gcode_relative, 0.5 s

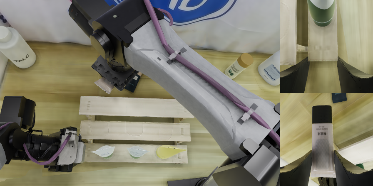R 297 3 157, 23 -3 -97, -70 -70 -15, 36. L 137 105 41, -11 -79 -61, -99 13 2, 48. Camera 89 -10 658, 31 -10 -95, -10 -99 7

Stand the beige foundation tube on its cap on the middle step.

T1 G91 G1 X-54.6 Y17.7 Z33.1 A11.5 B7.6 C0.1 S26.0
T2 G91 G1 X0.0 Y0.0 Z0.0 A0.0 B0.0 C0.0 S36.1
